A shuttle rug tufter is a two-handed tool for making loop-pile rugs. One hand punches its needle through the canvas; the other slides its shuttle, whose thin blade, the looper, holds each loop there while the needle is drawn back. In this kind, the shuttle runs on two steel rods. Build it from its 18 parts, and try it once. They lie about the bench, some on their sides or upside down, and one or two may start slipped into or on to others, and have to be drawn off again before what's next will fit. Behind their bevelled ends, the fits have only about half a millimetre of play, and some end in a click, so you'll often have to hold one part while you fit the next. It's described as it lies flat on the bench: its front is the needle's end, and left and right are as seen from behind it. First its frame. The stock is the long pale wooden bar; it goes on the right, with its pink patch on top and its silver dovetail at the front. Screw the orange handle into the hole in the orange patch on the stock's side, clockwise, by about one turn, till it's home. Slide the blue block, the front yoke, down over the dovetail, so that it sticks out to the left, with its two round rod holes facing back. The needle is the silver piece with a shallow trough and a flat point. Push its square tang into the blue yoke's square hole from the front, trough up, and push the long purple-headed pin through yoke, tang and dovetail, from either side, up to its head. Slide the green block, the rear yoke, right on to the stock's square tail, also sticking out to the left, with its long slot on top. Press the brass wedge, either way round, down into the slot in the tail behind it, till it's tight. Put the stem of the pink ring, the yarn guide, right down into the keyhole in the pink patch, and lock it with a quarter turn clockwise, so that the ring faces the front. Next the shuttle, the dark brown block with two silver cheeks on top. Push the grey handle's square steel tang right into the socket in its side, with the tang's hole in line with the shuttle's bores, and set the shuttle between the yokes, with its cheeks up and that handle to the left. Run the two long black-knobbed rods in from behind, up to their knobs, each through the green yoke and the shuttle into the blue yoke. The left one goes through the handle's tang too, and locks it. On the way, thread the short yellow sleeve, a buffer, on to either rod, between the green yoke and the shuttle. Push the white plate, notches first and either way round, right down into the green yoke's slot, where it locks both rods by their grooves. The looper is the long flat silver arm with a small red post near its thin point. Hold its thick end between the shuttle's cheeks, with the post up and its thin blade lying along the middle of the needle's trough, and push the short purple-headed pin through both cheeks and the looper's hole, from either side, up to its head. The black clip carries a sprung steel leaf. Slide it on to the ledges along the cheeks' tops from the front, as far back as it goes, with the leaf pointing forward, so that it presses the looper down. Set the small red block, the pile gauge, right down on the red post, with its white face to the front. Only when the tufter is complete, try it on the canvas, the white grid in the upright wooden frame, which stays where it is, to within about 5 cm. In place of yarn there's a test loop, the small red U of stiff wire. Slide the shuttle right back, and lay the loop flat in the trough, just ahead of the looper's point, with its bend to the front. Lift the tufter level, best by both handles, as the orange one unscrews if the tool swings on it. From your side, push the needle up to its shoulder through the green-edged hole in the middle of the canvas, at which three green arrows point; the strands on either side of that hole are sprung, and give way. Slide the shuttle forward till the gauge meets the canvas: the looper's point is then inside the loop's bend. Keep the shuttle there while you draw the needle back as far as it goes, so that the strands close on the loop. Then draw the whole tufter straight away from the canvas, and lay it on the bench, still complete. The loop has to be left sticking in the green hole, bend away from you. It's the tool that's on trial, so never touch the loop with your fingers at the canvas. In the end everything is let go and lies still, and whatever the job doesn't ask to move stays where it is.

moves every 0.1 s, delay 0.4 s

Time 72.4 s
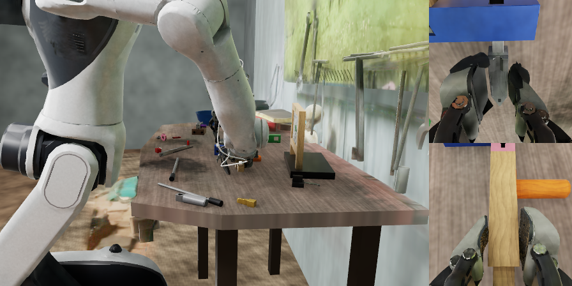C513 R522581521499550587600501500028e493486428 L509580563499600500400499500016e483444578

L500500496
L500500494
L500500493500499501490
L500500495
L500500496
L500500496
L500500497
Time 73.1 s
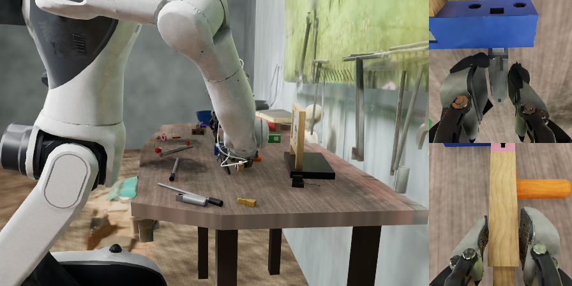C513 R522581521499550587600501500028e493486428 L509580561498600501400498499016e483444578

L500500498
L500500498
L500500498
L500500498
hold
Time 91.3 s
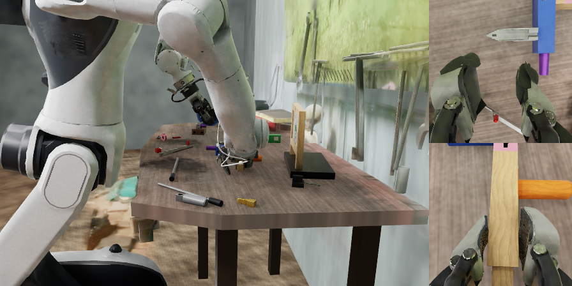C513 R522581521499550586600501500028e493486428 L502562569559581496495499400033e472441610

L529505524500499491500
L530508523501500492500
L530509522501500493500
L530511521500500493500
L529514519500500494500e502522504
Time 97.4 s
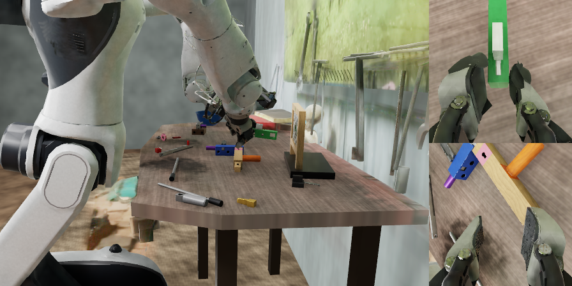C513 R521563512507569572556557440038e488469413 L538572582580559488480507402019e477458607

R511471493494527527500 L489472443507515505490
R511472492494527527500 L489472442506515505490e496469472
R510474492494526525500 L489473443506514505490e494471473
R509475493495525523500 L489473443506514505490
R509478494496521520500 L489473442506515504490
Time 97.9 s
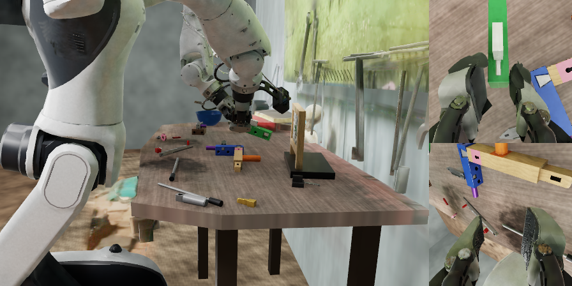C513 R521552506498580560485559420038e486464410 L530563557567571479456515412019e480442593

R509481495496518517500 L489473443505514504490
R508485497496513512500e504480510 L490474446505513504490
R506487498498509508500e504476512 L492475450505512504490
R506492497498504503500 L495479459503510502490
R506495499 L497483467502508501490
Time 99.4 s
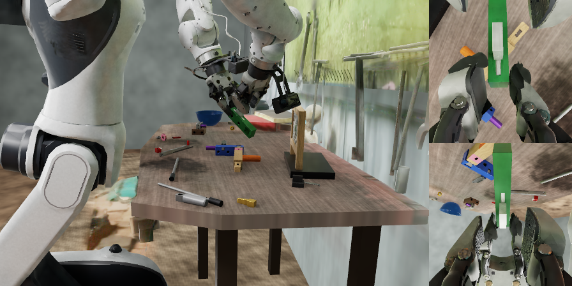C513 R524540501481582554422520441038e488454415 L517545511540587473421518441019e472421566

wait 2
R499505503
R497509506
R495514508
R495515508e507493515
R495511506e506488516
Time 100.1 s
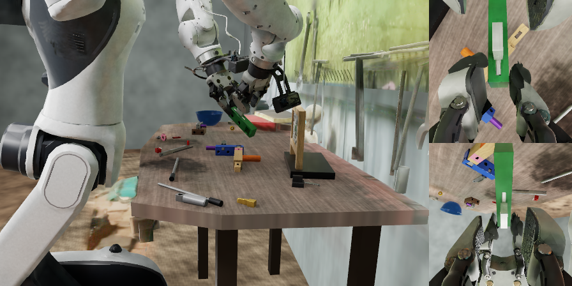C513 R524539501481582554422521441038e488453415 L517544511541587473421518441019e472421566

R498509502
R499508503
R498508504
R498508504e504496510
R499505502e503492510
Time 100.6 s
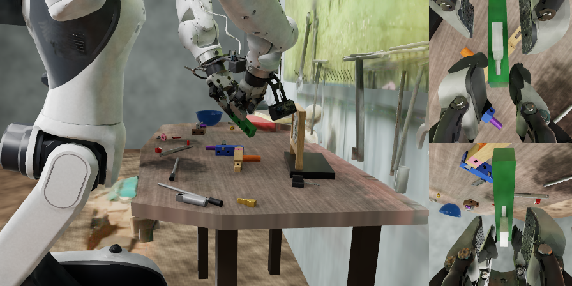C513 R522545504481582554422521441038e490452420 L517544511541587473421518441019e472421566

R499504500
R499505502
R498507504
R498505502
R500502500499500500488e501496506
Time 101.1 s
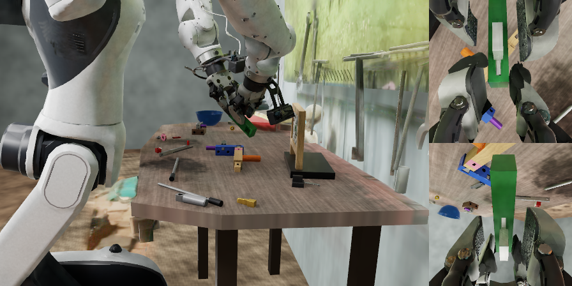C513 R522548506481582554422520441038e492451424 L517544511541587473421518441019e472421566

R500501500500500500488e501495505
R500500500500500500492
hold
hold
hold
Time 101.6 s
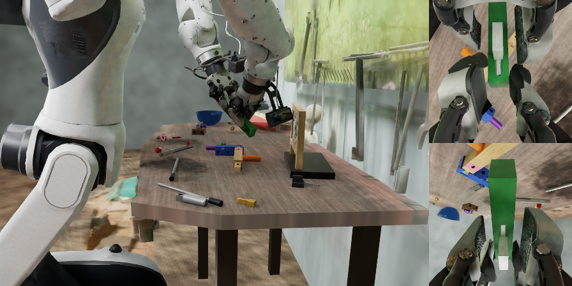C513 R521550507481582554422520441032e492450426 L517544511541587473421518441019e472421566

hold
R500500500500500500473
R500500500500500500473
R500500500500500500481
R500500500500500500481
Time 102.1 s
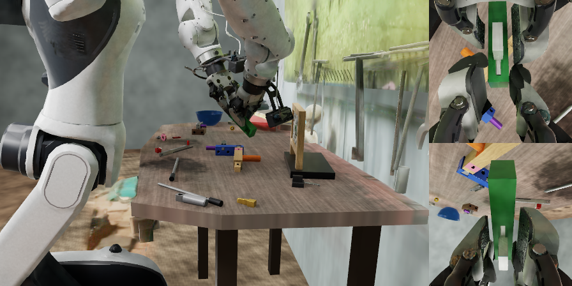C513 R521550507481582554422520441027e492450426 L517544511541587473421518441019e472421566

R500500500500500500481
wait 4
L500500500500500500514
L500500500500500500514
L500500500500500500512
hold
L492484505
L484467511
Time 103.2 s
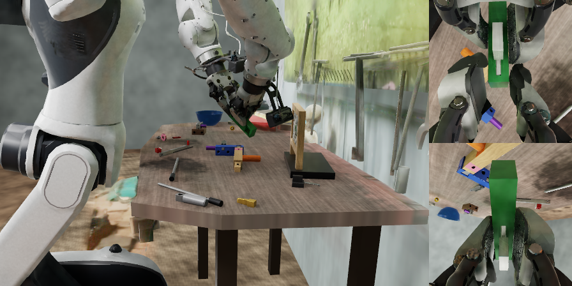C513 R521550507481582554422520441020e492450426 L517544511541587472421518441024e472421566

Re500495505 L491485514495507500500
Re501494506 L500511514490514500500
R496513494494490495490 L505533524490517501505
R490525490490482490490 L506539526490519501505e524535527
R486532490488477489490 L509544530493519502511e525541523
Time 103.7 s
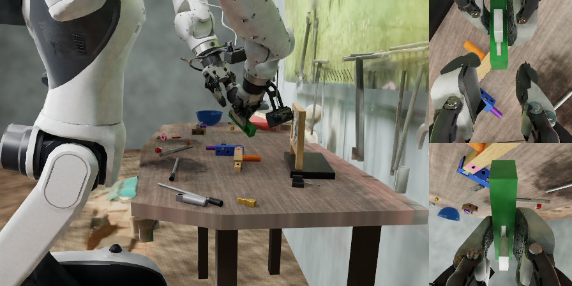C513 R521550507481582554421520441020e492450427 L514537513541586470420518443031e469417570

R484534488486476489490 L510547531495519503508
R483535488486475488490 L511548531499519504513
R482536487486474487490 L511548531504519504509
R482535487486475489490 L511543527507516504507
R483533488486477490490 L509538522509513505500
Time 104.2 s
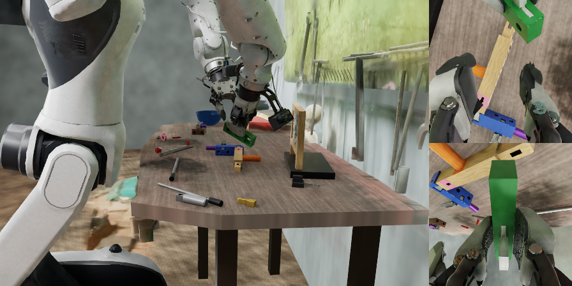C513 R519559503482591536442520421020e494449434 L517552522524579443404510473040e477429580

R487529490489482492490 L507527516508510505500
R488526492492486494490 L505519511506507504500
R492520494495492497490 L503510506503503502500
R493516496498496499490 L500505502
R498509497 L499501501
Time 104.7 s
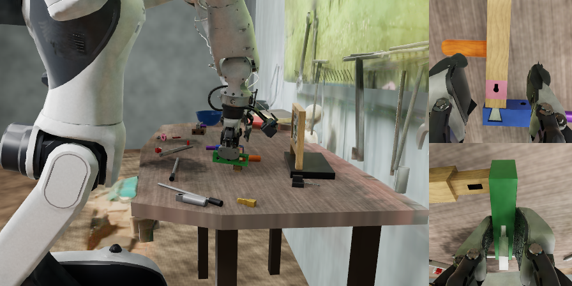C513 R512576497494600508484507402020e497450448 L521572534500585447400502503052e484448579

R499504497 L498501501
R500501498 L498501501
R500501498
R500501498
R500501498
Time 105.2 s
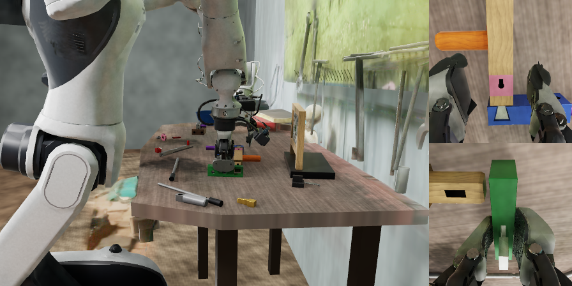C513 R510583496499600502495502400020e498454453 L522575536496586450400500507052e485452577

R500501498
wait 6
L500505500500500500495
L500510500500500500495
L500509500
L501507499500500500493
L501507499500500500493
L500508499
L500508500
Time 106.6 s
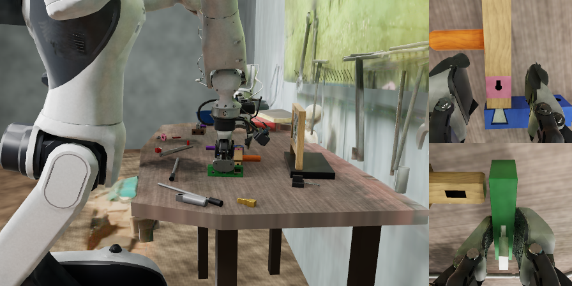C513 R510583496499600502495502400020e498454453 L521578537495586450400499507048e485454577

L501505500
L501505500500500499494
L501505499500500499494
L500505499
L501502500500500500464
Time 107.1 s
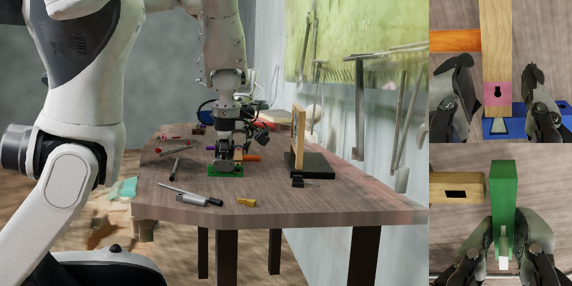C513 R510583496499600502495502400020e498454453 L521581536495587450400499507041e486457577

L502501500500500500464
L501500500500500500473
L501500500500500500473
L501500500500500500473
hold
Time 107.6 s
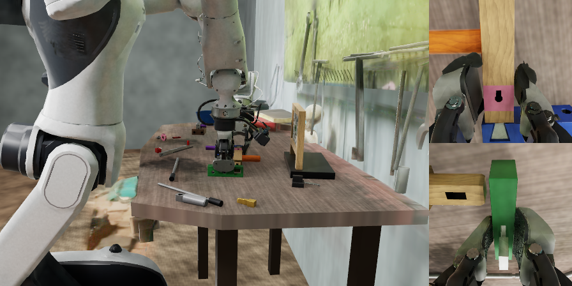C513 R510583496499600502495502400020e498454453 L521583536496587450400499507028e486459576

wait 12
R500501500
R500500502
R499501504
R499501505
R499501506
R499501507
R499501506
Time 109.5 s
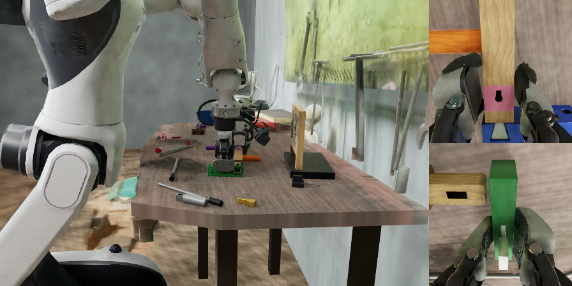C513 R510583496499600502495502400020e498454454 L522583536496587450400499507028e486459576

R499501506
R499501504
R499501503
R498501501
R498501501
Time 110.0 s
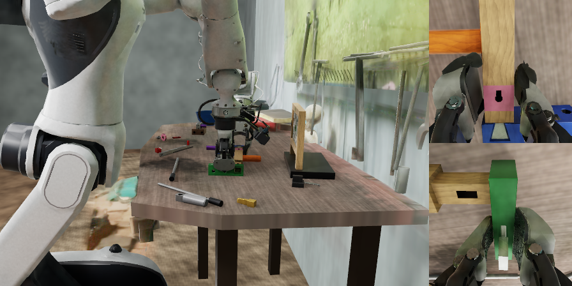C513 R510583498499600501494501400020e498454455 L522583536496587450400499507028e486459576

R498501501
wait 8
R499500504
R499500506
R500500510
R500501512
R500501515
R500501514
R499501509
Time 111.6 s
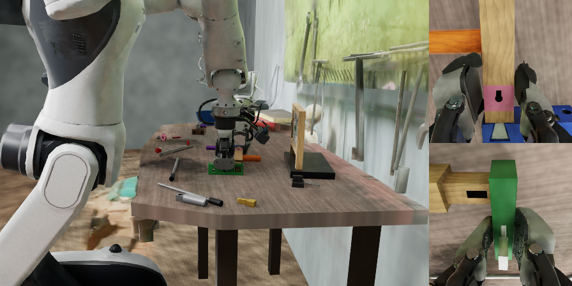C513 R510583500499600501495501400020e498455457 L522583536496587450400499507028e486459576

R499500507
R499500507
R499501509
R499501506
R499501507
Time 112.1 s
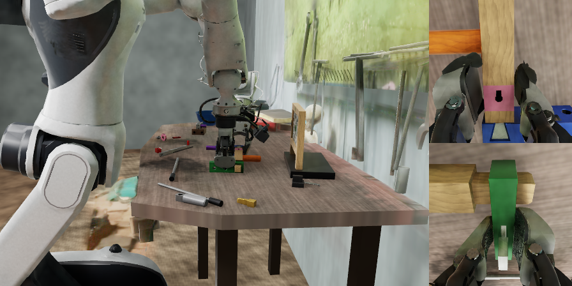C513 R511583505499600501495501400020e498456460 L522583536496587450400499507028e486459576

R499501508
R499501507
R499501504
R499501504
R499501504
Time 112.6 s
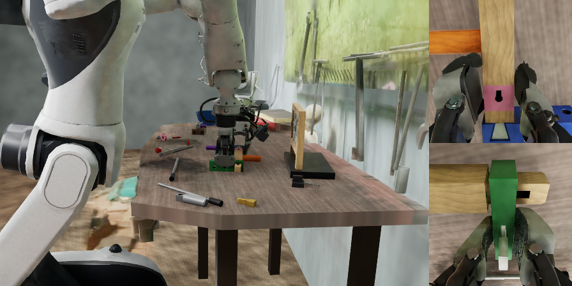C513 R511583508499600501494501400020e498457462 L522583536496587450400499507028e486459576

R499501504
R499501504
R499501504
R499501504
R499501504
R499501504
R499501504
R499501504
R499501504
R499501504
R499501504 L500500500500500500514
R499501504 L500500500500500500512
R499500502501500500514 L500500500500500500510
R499500498499500500510
R499500498499500501508 L501485513
L502469526
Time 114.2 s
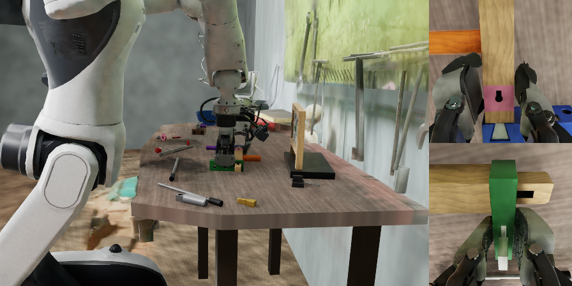C513 R511583508499600501494501400019e498457462 L522583536496587450400499507033e486459577

R500483499 L499455528501505499500
R500465499 L489450521502511499500
R506460481501504501500 L482453517501516500500
R511465461502507503500 L480458521501518500500
R513474446502510505500e491472460 L475471525501522501500
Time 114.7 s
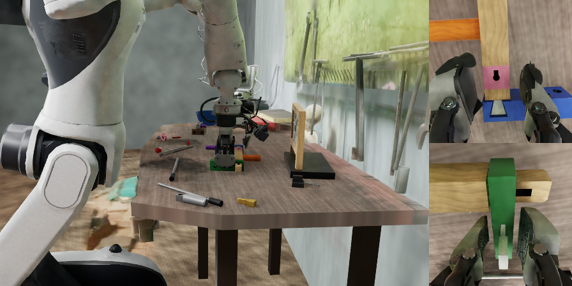C513 R510583508498600500494500400028e498456461 L521576542494587450400499510038e485452579

R514480444501510506500e490478462 L470480528501526502500
R514488441501510506506 L466491530500529503500
R515494441502511506506 L465496531499530504500e499499506
R515499440501512506507 L463499531499530506496e501503504
R515501440501512505500 L464500529498530507500
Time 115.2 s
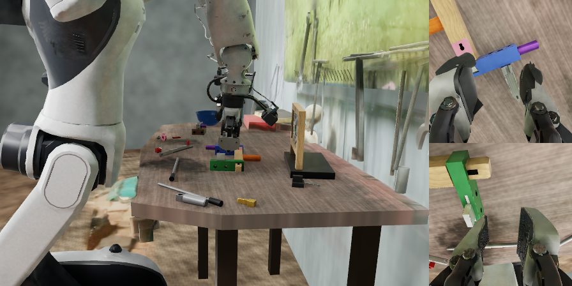C513 R514567494493600503485502401028e495443448 L509557552476587458410497544038e480436581

R514507442501511505505 L464500529498530508500
R514513444501510505500 L465500529499529509500
R511522451501509505500e501526480 L465500528499528510500
R509528455501508505500e503531483 L466500527499528511500
R505526467501507504500 L466500526499528511500
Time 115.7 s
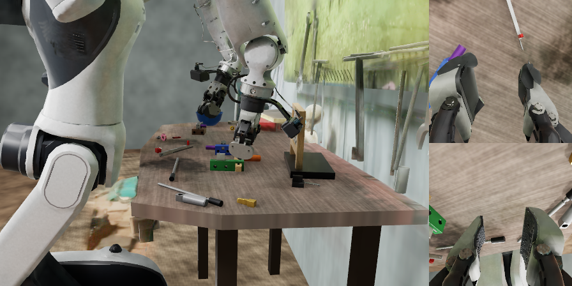C513 R521565465483598508467502405037e492443432 L490555568449583478449492586036e480435582

R504522475500505503500 L466500526499528511500
R501512488 L466499526499528512500
R499505494 L467499526500527513500
R499500499 L470503524501525512500
L471508522501524511500
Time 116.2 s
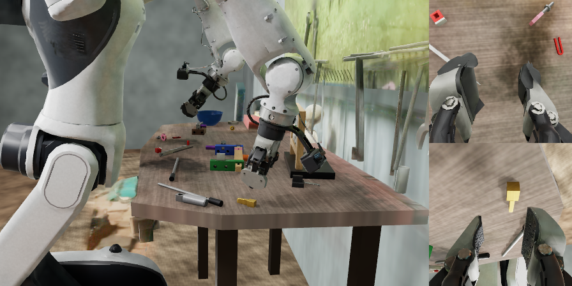C513 R526576445478597513455501411039e492453424 L473555583431572509502489599035e482438575

L475517519500521509500
L478525516501517509500e507530500
L481532513501514507500e508538506
L483537508500511506500
L487531507500509505500
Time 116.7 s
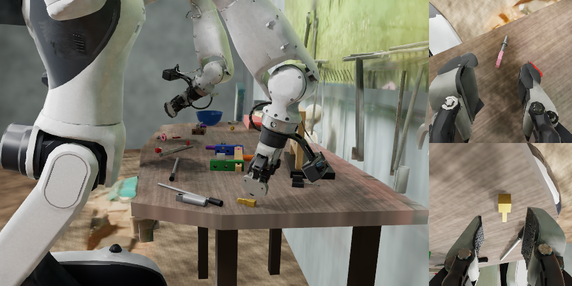C513 R526578443477596513454501411039e493456424 L459557595430558542548494587035e483444566

L490525507500507504500
L495514505500504502500e501516508
L498505502e501506510
hold
hold
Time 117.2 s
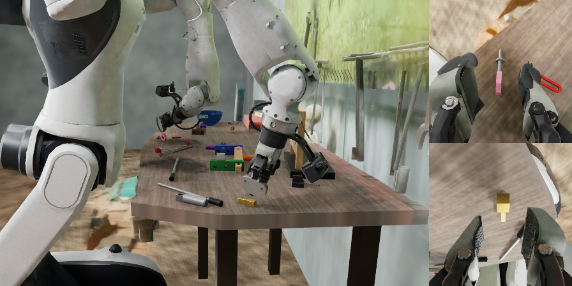C513 R526578442476596513454501411039e493456424 L451572601436550558567500574035e486460565

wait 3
R500505500500500500495 L500505500500501500491
R500510500501500500495 L500510500501502500491
R499509501 L499508500501501500494
R499508502500500500494 L500506500500501500493e500508510
R500507502500500500494 L501507501500501500494e501508513
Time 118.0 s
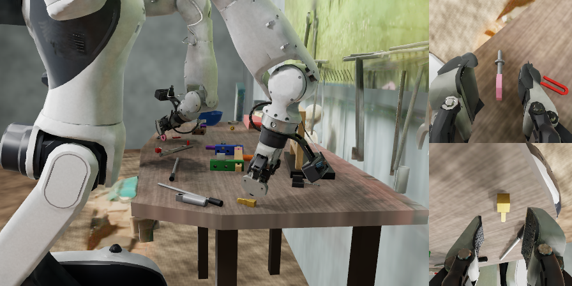C513 R526578442477596513454501411038e493456424 L451575602437549560569500572034e486464567

R499508502 L498508498
R500508502 L498508499
R500505502 L500505500
R500505502500500500494 L500505500500501500494
R501506502500500500494 L500505501500501500494e500507508
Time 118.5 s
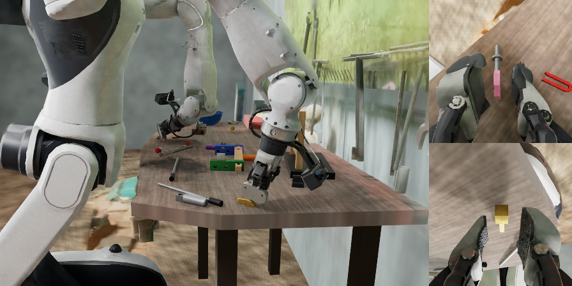C513 R526582442476596513453501411030e493459424 L451578602438549562571500571022e486468569

R500506502 L500504501e500507509
R500503502501500500475 L499503499500499500484
R500501503501500500476 L500501499500500500484
R500500502500500500487 L500501499500500500493
R500500502500500500487 L500501499500500500495
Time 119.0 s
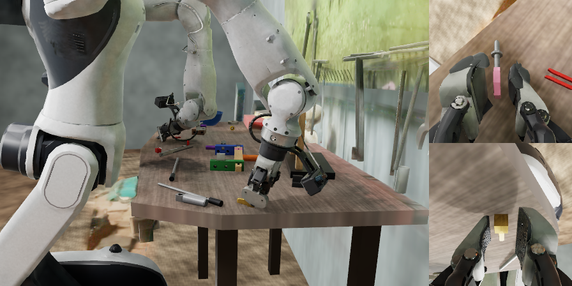C513 R526585442476596513453501412025e494461425 L451581602439549562571500570017e486471570

R500500502500500500487 L500501499500500500495
R500500501 L500501499500500500495
R499501501
hold
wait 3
R500489500 L500490499
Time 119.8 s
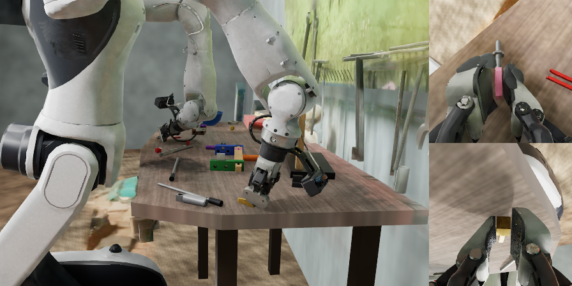C513 R526585442477596514453501412014e494461425 L450581602438548562571500570006e486471572

R500478500 L500479499
R501480508508492497490 L507474495505492491495
R500488516515485494490 L513477491510485482495
R496492522518481493490 L516478489513482478495
R498491525520480491490 L515478488513482478495
R498490528521479489490 L517479487513479477495
R497490528522478487490 L518479486514477476495
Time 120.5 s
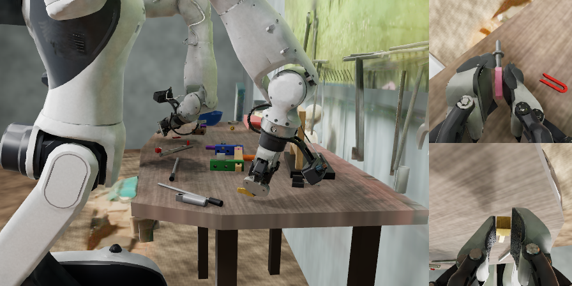C513 R526580446478596519461509408014e493457423 L452574601438551560565490575006e486464572

R497490530523478485490e490506482 L521480485516474474495
R497491529522480483490 L521482484516471474495
R496491530522481481490 L521486483515470474495e493475503
R496491530521481480490 L521488483515469475495e493474484
R496491530520482479490 L523490486517467476495
